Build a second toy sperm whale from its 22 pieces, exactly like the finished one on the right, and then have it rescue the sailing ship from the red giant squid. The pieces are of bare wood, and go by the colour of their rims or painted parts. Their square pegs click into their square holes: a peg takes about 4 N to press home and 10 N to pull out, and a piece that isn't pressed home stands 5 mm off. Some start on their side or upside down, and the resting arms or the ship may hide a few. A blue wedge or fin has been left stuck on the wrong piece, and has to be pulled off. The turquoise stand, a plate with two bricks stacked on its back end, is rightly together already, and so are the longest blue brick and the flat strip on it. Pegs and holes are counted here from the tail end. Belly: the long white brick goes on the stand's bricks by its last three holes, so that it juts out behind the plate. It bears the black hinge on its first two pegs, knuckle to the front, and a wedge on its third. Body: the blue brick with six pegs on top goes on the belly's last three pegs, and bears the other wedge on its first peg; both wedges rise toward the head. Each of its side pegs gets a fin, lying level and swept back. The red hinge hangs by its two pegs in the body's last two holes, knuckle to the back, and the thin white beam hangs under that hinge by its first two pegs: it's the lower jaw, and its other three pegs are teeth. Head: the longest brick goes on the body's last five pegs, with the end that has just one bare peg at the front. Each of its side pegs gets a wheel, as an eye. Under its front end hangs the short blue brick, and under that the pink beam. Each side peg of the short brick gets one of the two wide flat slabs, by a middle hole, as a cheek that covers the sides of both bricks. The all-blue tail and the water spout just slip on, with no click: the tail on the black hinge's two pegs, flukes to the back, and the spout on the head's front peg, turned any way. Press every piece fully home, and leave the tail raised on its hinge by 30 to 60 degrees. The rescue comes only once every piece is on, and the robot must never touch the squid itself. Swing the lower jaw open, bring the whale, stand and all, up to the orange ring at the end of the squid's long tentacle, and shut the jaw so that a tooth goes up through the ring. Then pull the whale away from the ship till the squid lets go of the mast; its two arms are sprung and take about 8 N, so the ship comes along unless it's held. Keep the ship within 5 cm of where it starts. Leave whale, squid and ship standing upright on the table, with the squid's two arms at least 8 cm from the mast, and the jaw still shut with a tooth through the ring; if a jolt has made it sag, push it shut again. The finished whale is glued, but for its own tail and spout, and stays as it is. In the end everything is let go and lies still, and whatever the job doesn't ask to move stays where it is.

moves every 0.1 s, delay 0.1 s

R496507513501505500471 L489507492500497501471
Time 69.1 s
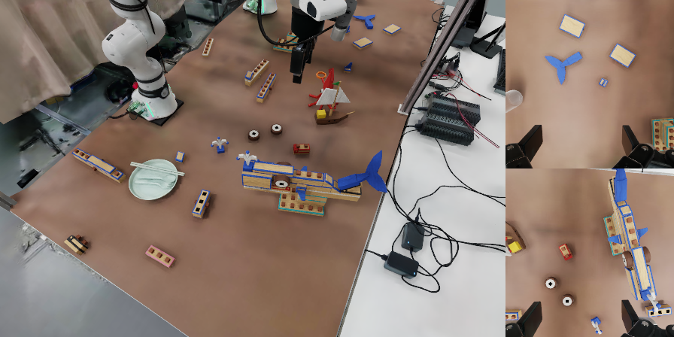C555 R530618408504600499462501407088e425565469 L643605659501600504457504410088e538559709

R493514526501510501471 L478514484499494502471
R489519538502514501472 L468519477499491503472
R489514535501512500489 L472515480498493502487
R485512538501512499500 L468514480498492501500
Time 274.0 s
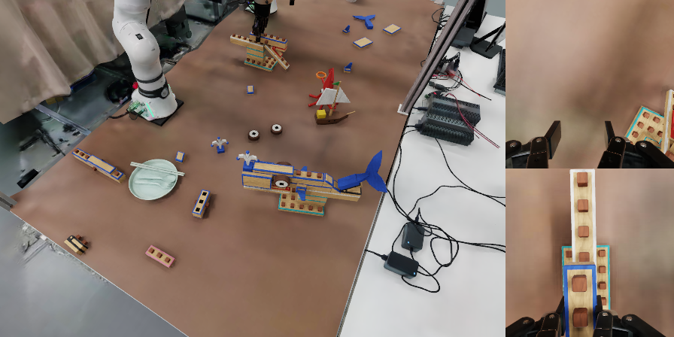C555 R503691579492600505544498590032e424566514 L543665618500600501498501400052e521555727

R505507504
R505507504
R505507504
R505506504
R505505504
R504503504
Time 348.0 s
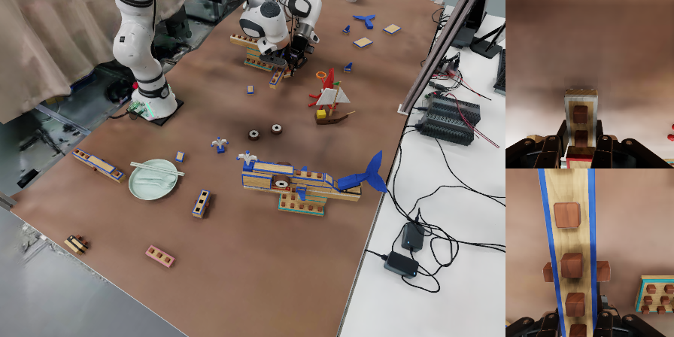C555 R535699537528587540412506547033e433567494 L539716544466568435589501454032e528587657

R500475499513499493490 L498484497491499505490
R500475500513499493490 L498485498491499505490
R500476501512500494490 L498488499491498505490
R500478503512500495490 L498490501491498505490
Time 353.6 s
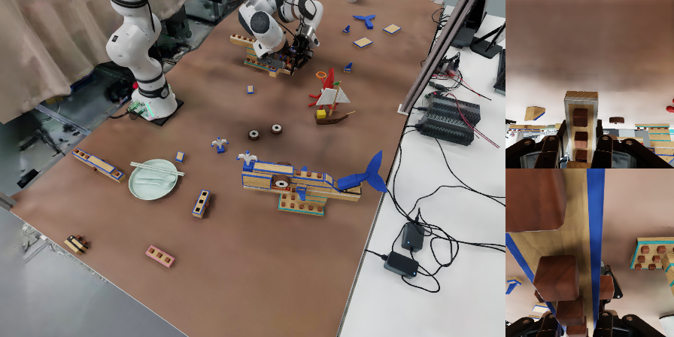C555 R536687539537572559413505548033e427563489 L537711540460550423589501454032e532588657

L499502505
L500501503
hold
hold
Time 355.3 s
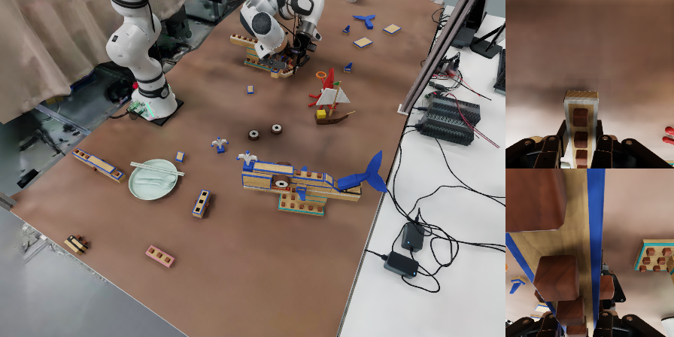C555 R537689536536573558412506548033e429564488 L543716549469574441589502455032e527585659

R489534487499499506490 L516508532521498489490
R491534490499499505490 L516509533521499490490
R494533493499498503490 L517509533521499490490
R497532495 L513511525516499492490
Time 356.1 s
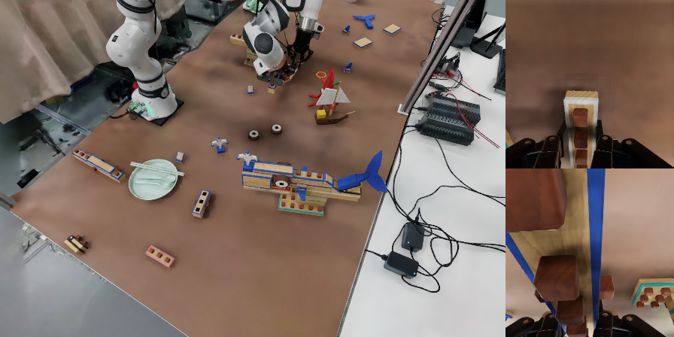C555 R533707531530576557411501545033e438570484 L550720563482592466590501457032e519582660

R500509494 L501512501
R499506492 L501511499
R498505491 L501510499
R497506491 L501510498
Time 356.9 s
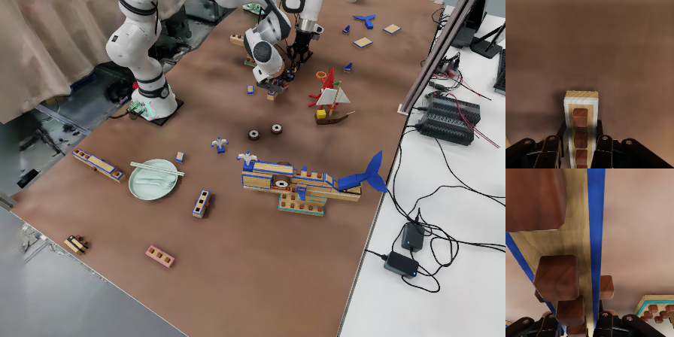C555 R533712527531576557411502545033e441573483 L550723564482593468590502457032e519583659

R494507495 L501501494
R494507495 L500500495
R494507495 L500500497
R494508495
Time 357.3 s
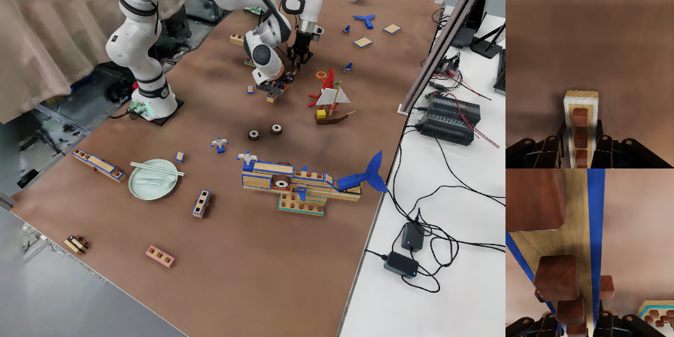C555 R532714526531576557411502545033e442574482 L550723563483593467590502457032e519584658

R494509496
R495507497
R496505498
R497503499
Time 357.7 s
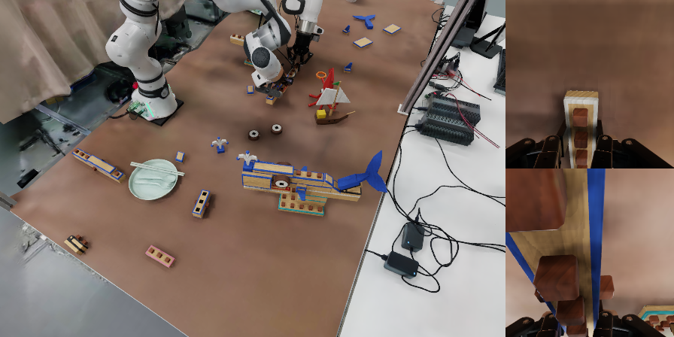C555 R531716525531576557411502545033e443574481 L550723563483593467590501457032e519584658

R497501500
R498501500
R498500500
R498500500
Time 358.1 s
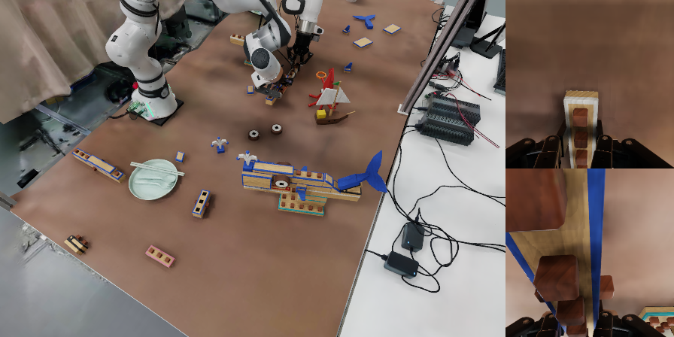C555 R531716525531576557411502546033e443574481 L550723563482593467590502457032e519584658

R498499501
R498499501
R498499501
R498499501
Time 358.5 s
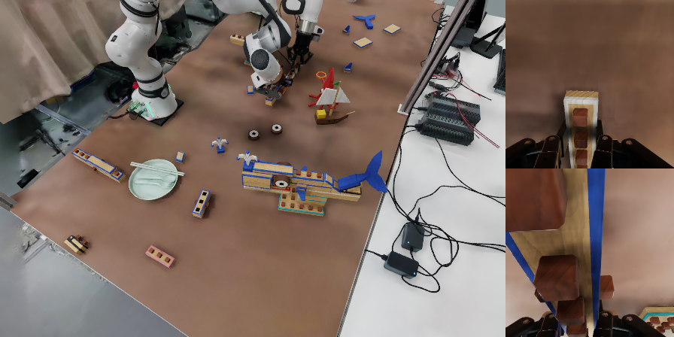C555 R531716525531576557411502546033e443575481 L550723563482593467590502457032e519584658

R498499501
R498499501
hold
hold
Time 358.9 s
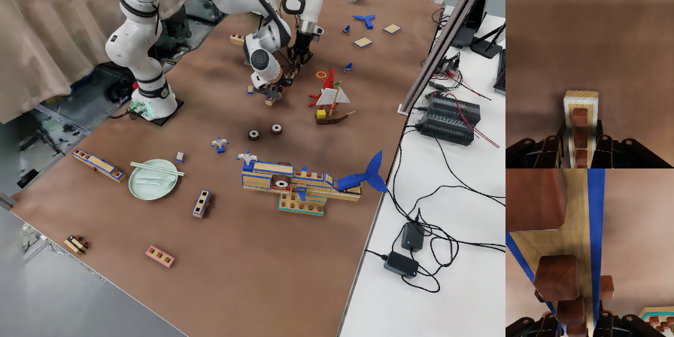C555 R531716525531576557411502546033e443575480 L550723563482593467590502457032e519584658

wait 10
R496503500500500501490
R494506500
R493507500
R492509499499500502490
R490512499
R488514499499500503490
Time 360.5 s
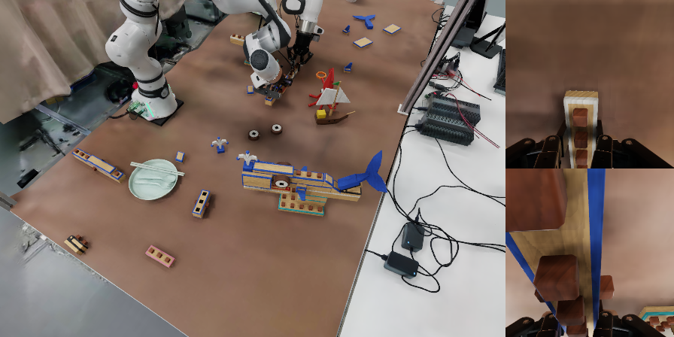C555 R531716525532575557412502547033e443575480 L550723563482593467590502457032e519584658

R487515499499500503490
R487515498493500506490
R487516498487499510490
R486517497481499513490
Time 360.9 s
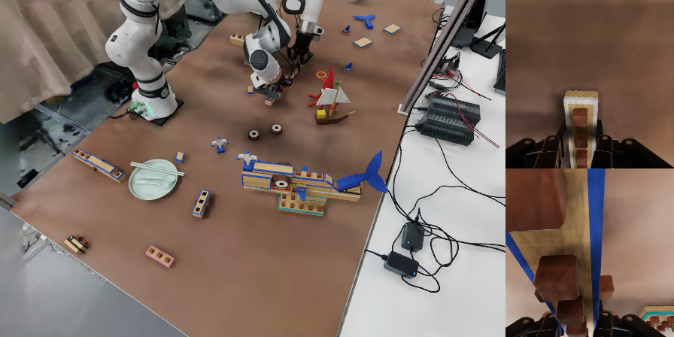C555 R531716525531577556412501547033e443574482 L550723563482593467590502457032e519584658

R487517496477500514490
R486516497475500514490
R486516497476500513490
R486516497476499513490
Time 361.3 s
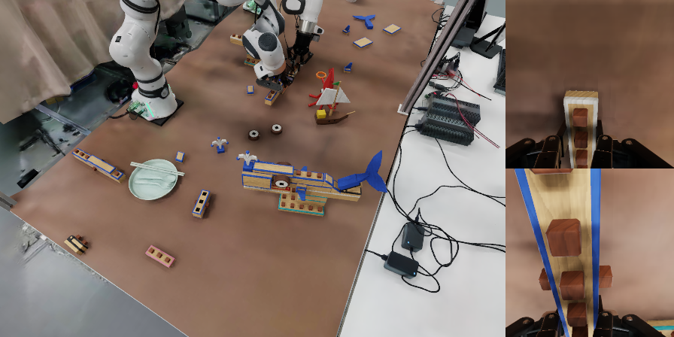C555 R530717524520590538412500547033e441573491 L550723563482593467590502457032e519584658

R487516496477499513490
R487516496477499514490
R488515497478499514490
R490515496478499514490
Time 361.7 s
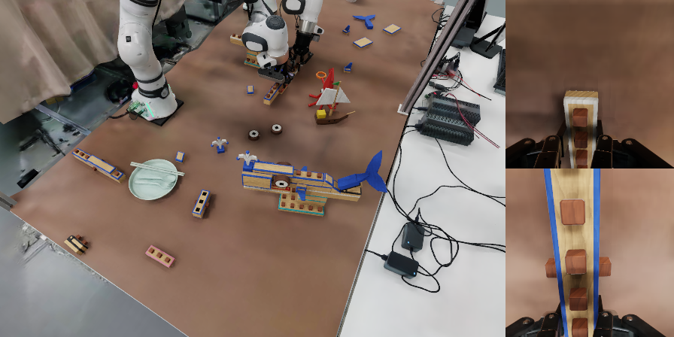C555 R528717523509598516412501547033e438572503 L550723563482593467590502457032e520584658

R492516496477499514490
R496517495482499511490
R502518495487499506490
R505518495491499503490
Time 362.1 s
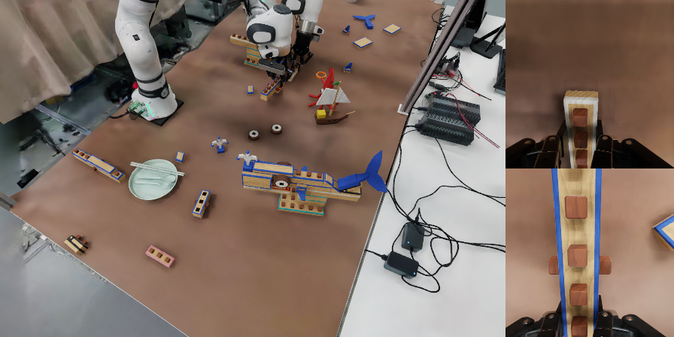C555 R525716524501600504411499546032e437572509 L550723563482593467590502457032e520584658

R505519494493499502490
R505519494493499502490
R505519494493499502490
R505519494493499502490
R505519494493499502490
R502496497496500501490
R499473501500500500490
R501455508
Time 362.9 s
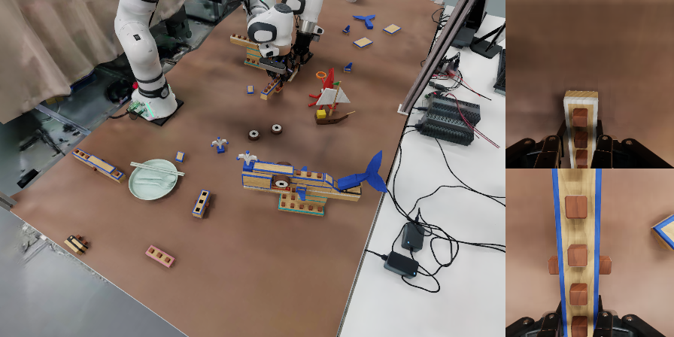C555 R525715524500600505411497546032e434570508 L550723563482593467590502457032e520584658

R504438516501500498490
R508445528501499497490
R510460538500499496490
R512478543499499496490
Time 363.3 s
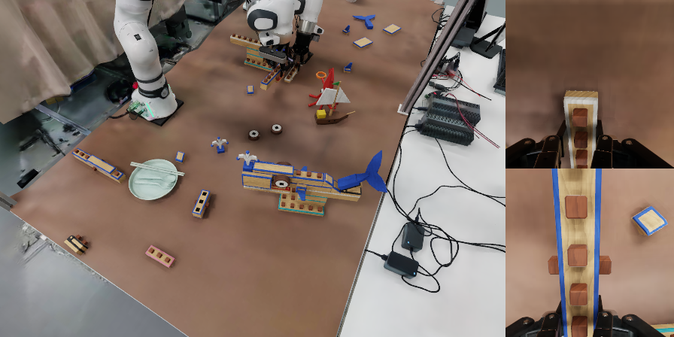C555 R525701531501600510411496546032e430567507 L550723563482593467590502457032e520584658

R513492534498499497490
R517497536498499497490
R521497538499500497490
R525496544500500496490
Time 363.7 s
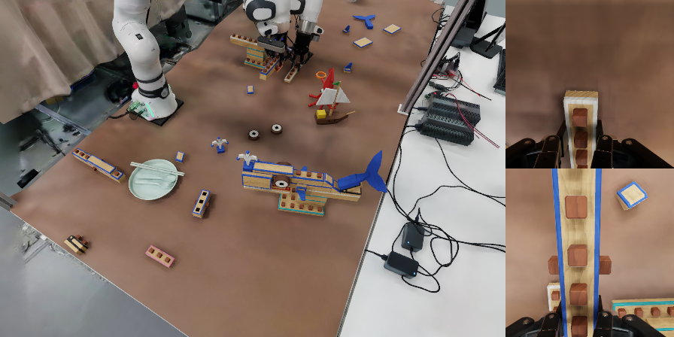C555 R524698541502599511410497544032e427566508 L550723563482593467590502457032e520584658

R524499538500500497490
R524500542500500497490
R525501543501501497490
R525500544501501497490
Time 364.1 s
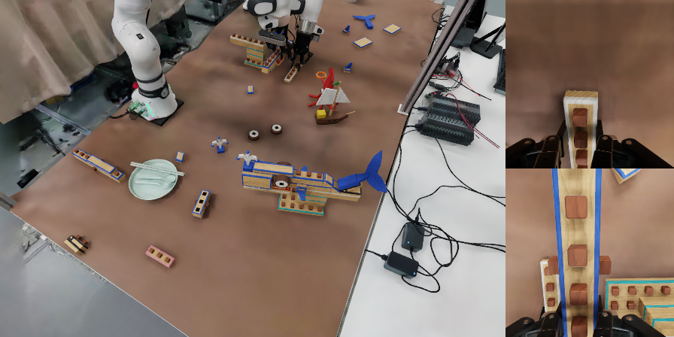C555 R526696553504599514410498543032e428567511 L550723563482593467590502457032e520584658

R524500543501501497490
R522502531
R520509524
R519514518
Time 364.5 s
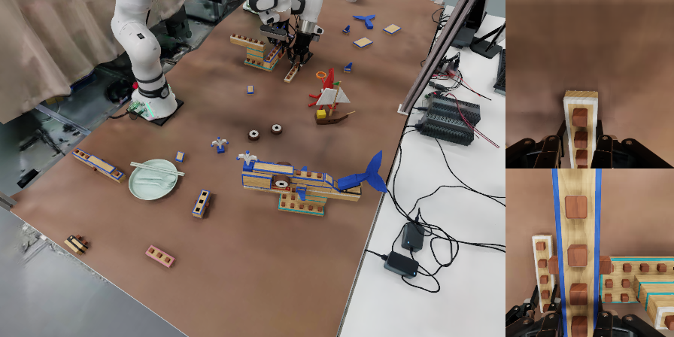C555 R528696561505599516409498542032e430569514 L550723563482593467590502457032e520584658

R518517517
R518517517499501497490
R518516517499501497490
R518514516499501497490
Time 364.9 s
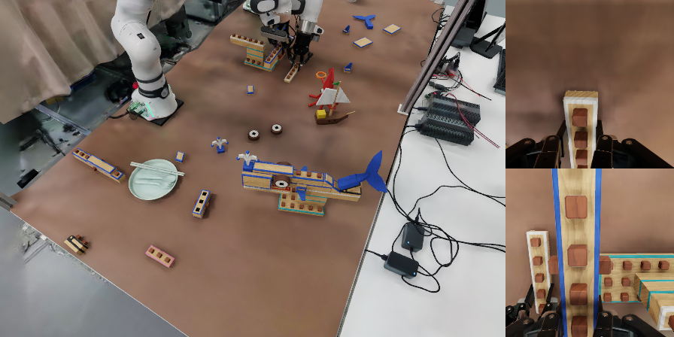C555 R528700563505599516409498542032e431571515 L550723563482593467590502457032e520584658

R518513515499501497490
R519512515499501497490
R518511515499501497490
R518509514499501497490
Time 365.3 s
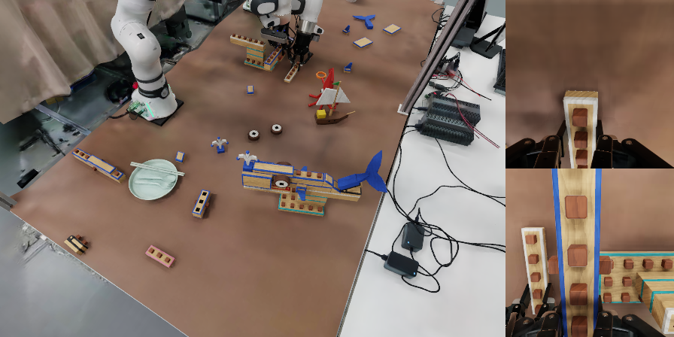C555 R529702565505599516409497542032e433572517 L550723563482593467590502457032e520584658

R517507512499501497490
R517505511499501497490
R516504510499501497490
R516504510499501497490
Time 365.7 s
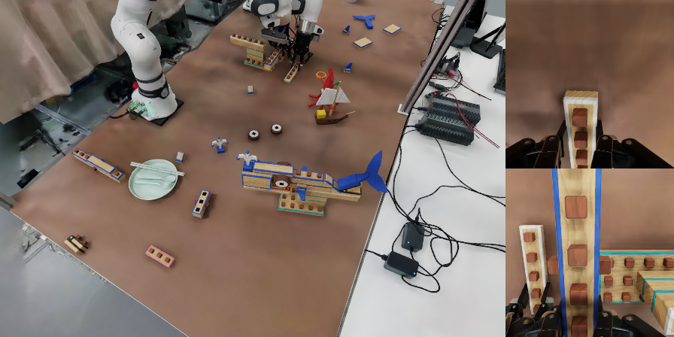C555 R529702565505599516409498542032e433573517 L550723563482593467590502457032e520584658

R516505510499501497490
R514505508499501497490
R511505505
R509502502
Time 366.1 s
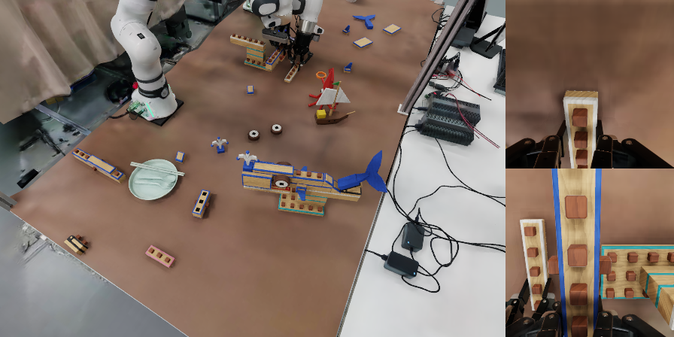C555 R531703567506599516409499542032e434574519 L551723563482593467590502456032e520584658

R509500501 L499500498
R507499500 L498500498
R507499500 L497500497
R506499500 L497500497
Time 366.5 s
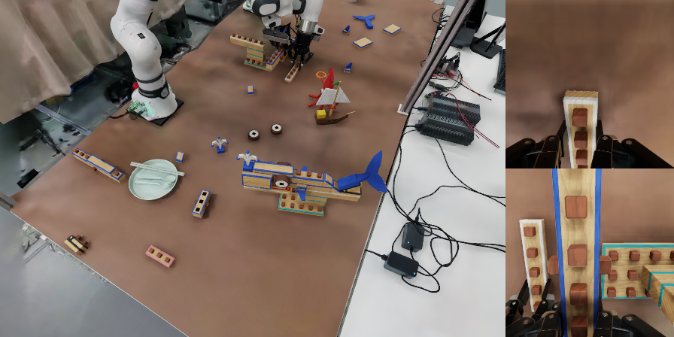C555 R531704568506599515409499542032e435575519 L551723564482593467590502456032e520584659

R506499500 L497500497
R512500486 L497500497
R517500473 L497500497
R522501460 L497500497
R526500451 L496500497
R525499450501500498490 L496500497
R519499456 L496500497
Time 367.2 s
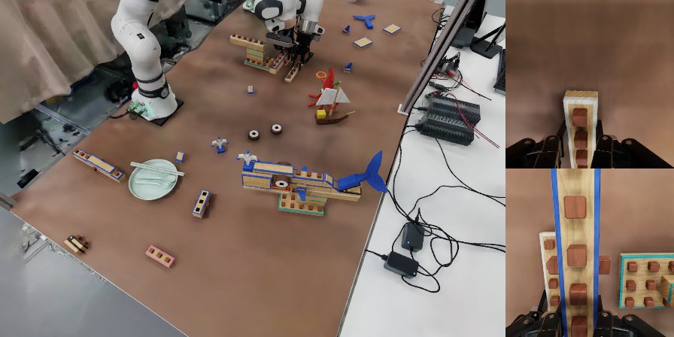C555 R539704555509599514411502545032e437575517 L551723564482593467590502457032e520584659

R511500465 L498500497
R505502474 L499500498
R502504480 L499500498
R501504484 L500500498
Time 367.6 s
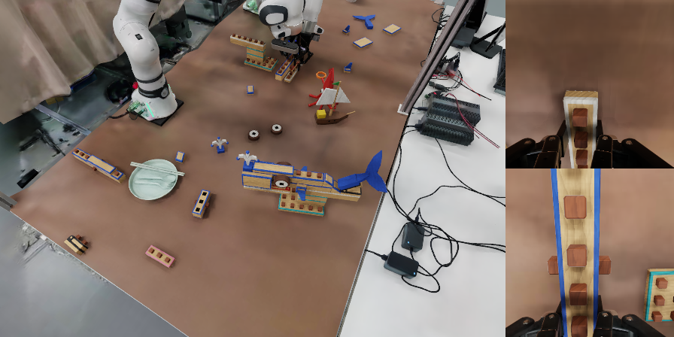C555 R543705548510598514411502545032e439576515 L550723563482593467590502457032e520584659

R500504487 L500500498
R499505490 L501500498
R497506493 L502500498
R496505495 L502500498
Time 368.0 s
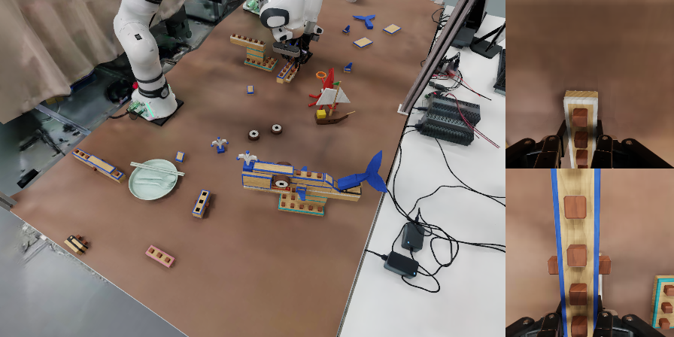C555 R544707545510599514411502545032e441577515 L550723563482593467590502457032e520584659

R496506496 L502500498
R496507496 L502500498
R496505497 L502500498
R495503497 L502500498
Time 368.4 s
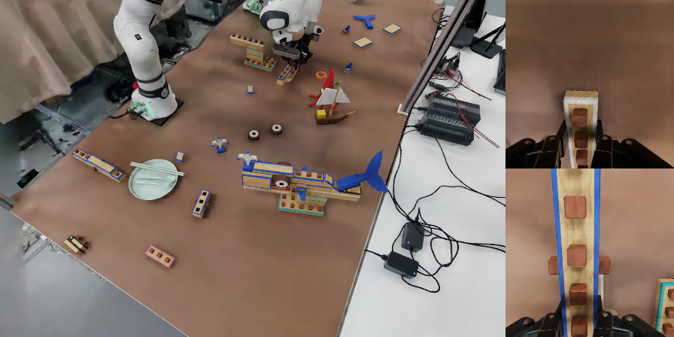C555 R544709545510599514411502545032e441578515 L550723563482593467590502457032e520584659

R495501497 L502500498
R495499498 L502500498
R495498498 L502500498
R495498498 L502500499
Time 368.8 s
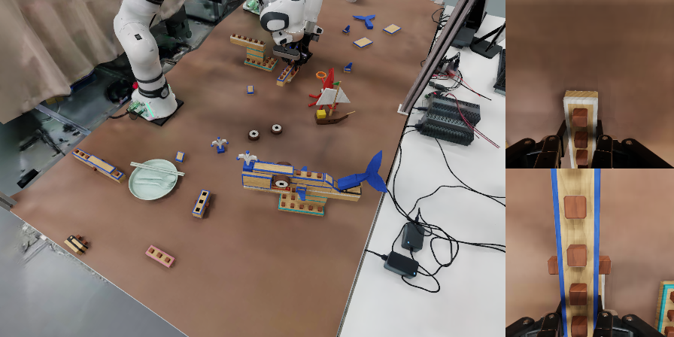C555 R544710545510599514411502545032e442578515 L550723563482593467590502457032e519584658

R495498498 L502500499
R495498498
R495497498
R495497499
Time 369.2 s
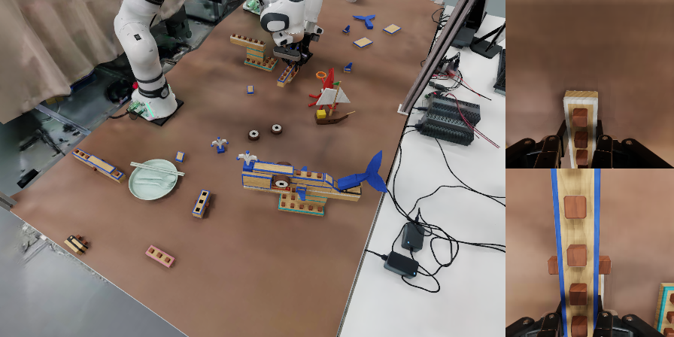C555 R544710544509598515410502543032e442578514 L550723563482593467590502457032e519584658

R495497500
R494497500
R495497500
R495497499
R496497499
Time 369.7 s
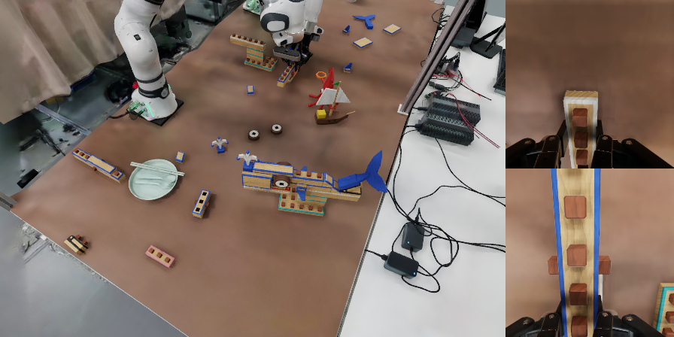C555 R544710545509598516410501543032e442578514 L550723563482593467590502457032e519584658

R497498499
R498499499
hold
hold
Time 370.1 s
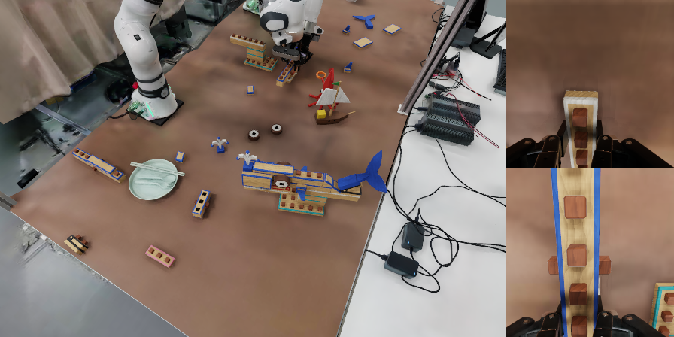C555 R543709544508598516410501543032e441577514 L550723563482593467590502457032e519584658

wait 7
R499502499
R496503498
R493504497
R494503497
R496501498
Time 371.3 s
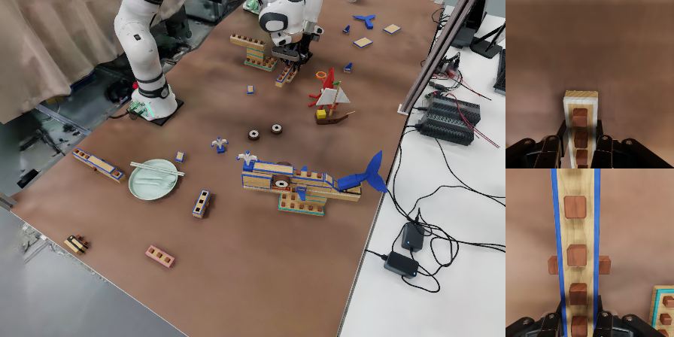C555 R541710544507599515410500543032e441577514 L550723563482593467590502457032e519584658

hold
hold
hold
hold
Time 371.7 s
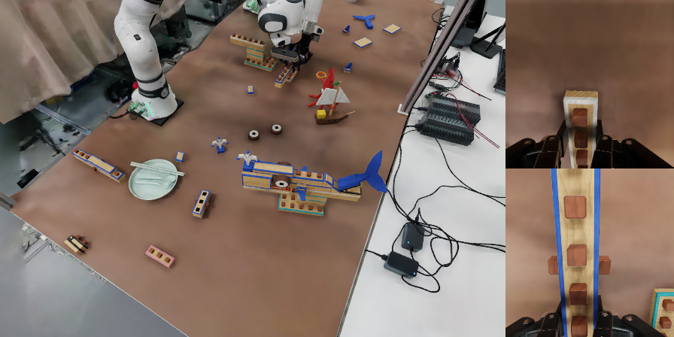C555 R541710543508598515410501543032e441577513 L550723563482593467590502457032e519584658

hold
hold
hold
hold
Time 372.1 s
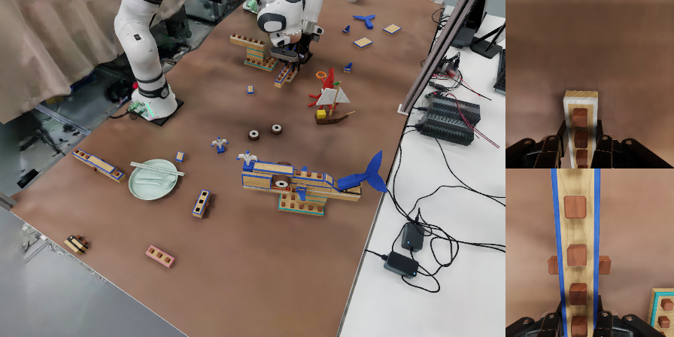C555 R541710544509598516410501543032e440576513 L550723563482593467590502457032e519584658

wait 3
R501504500
R501507500
R501508500
R501508500
R502507500
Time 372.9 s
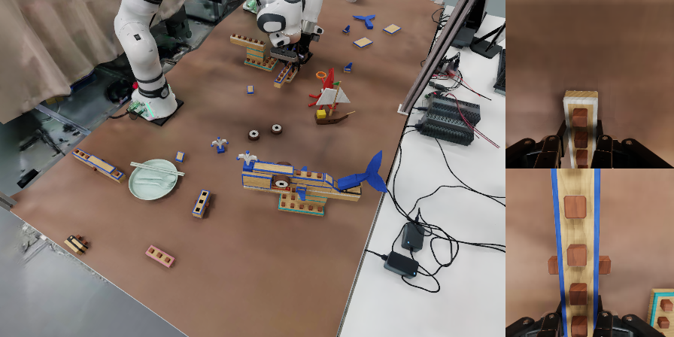C555 R540710543509598516410501543032e440577513 L550723563482593467590502457032e519584658

R503506501
R503506501
R503506501
R503506501
R503505501
R503504501
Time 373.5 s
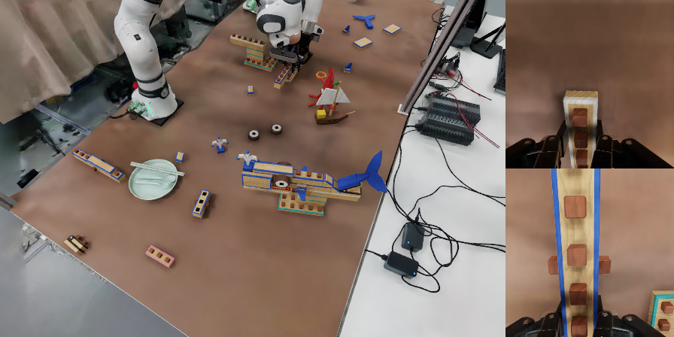C555 R540711543509598516410501543032e441577514 L550723563482593467590502457032e519584658

R503503501
R503503501
R502503501
R502501500
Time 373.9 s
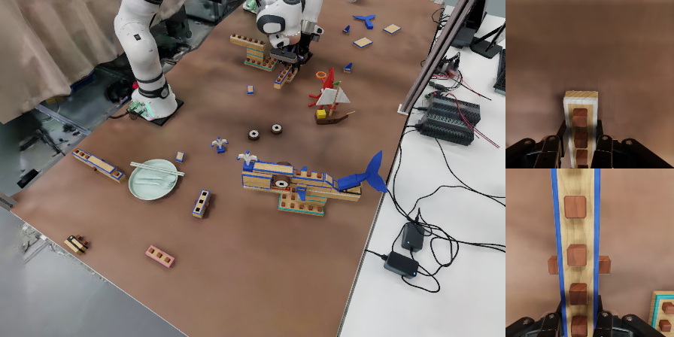C555 R540712544509598515410501543032e441577514 L550723563482593467590502457032e519584658

R502499500
R502498500
R502498500
R502502500500499501490
R502506500
R499509499
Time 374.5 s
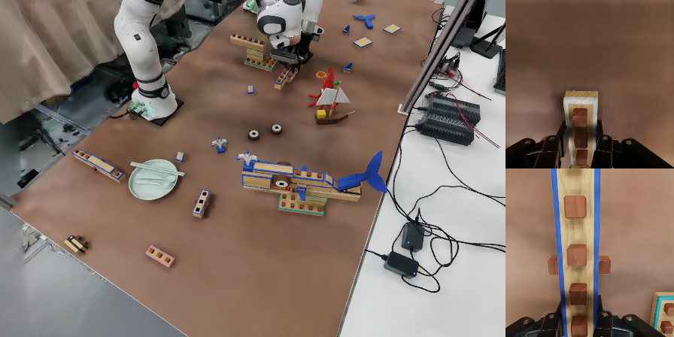C555 R541712544508598515410501543032e441578514 L550723563482593467590502457032e519584658

R498511498
R496514497499500502490
R494517496
R494517496
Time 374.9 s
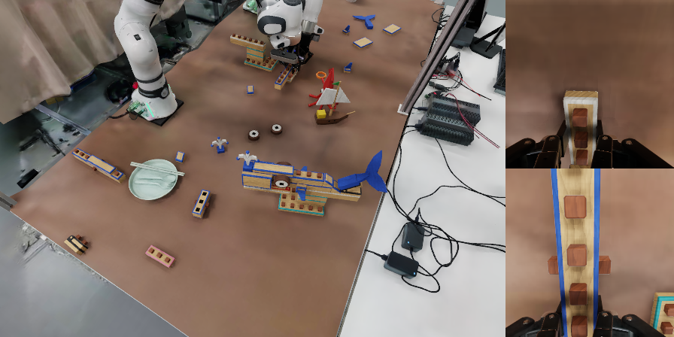C555 R541713544508598516410501543032e442578514 L550723563482593467590502457032e519584658

R493519496
R491520495499500503490
R491520494499500503490
R490521494499500503490
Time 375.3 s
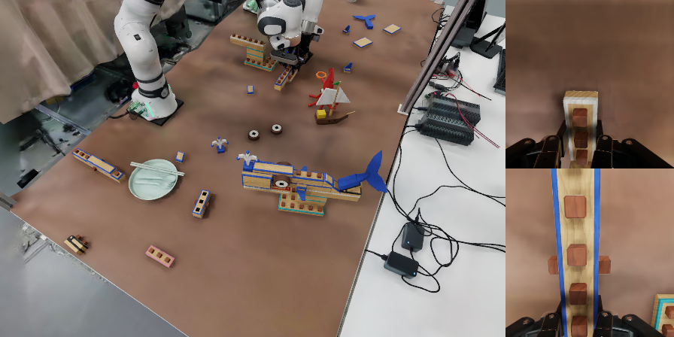C555 R541714544508598515410501543032e442578514 L550723563482593467590502457032e519584658

R488523493498500503490
R488524493498500504490
R488524493498500504490
R488524493498500504490
R488524493498500504490
R488524493498500504490
R488524493498500504490
R488524493498500504490
R488524493498500504490
R488524493498500504490
R495512496499500501490
R502501500500500499490 L500500499499500500490
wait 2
R501501500500500499520 L500500499499500500520
R501501500500500499520 L500500499499500500520
R501501500500500499520 L500500499499500500520
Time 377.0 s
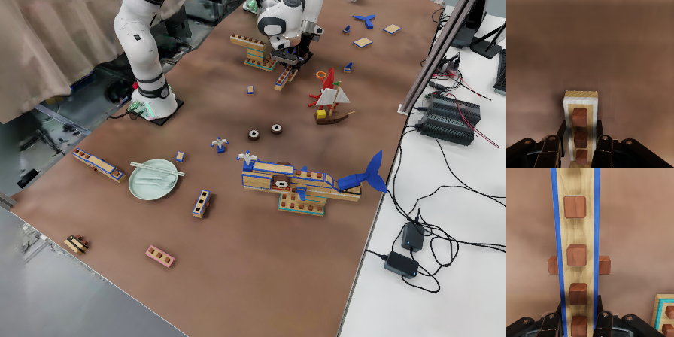C555 R541714544508598515410501543045e442579514 L550723563482593467590502457043e520584658

R501501500500500500514 L500500499499500500515
L503499499
L504499500
R498500500 L503499500
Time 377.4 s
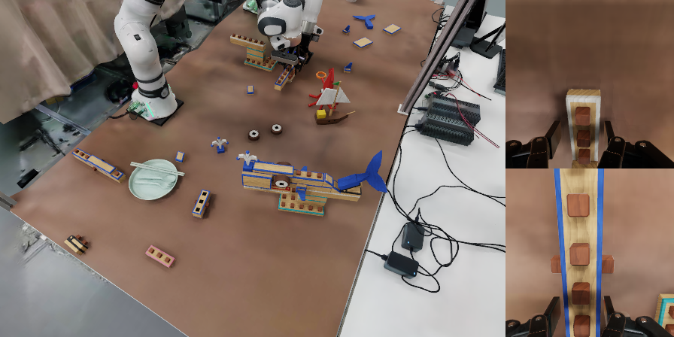C555 R541714544509598515410501543052e442579514 L550723563482593467590502457052e520584658

R498500500
R498499500
R498499500
R498499500
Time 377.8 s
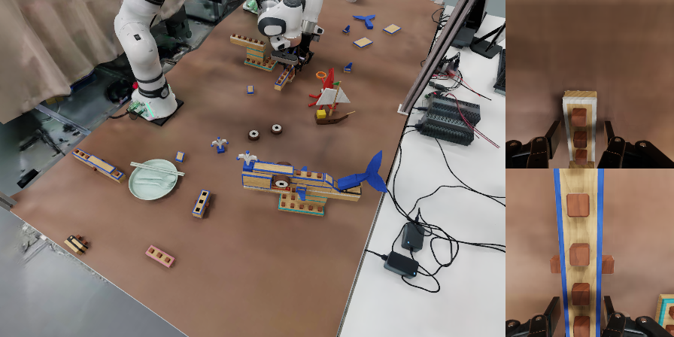C555 R541714544509598515410501543052e443579515 L551723563482592466590502457052e520584658

R498499500
R496477496499500501500 L504478509
R494455492 L509456518
R487454478496501502500 L513445527
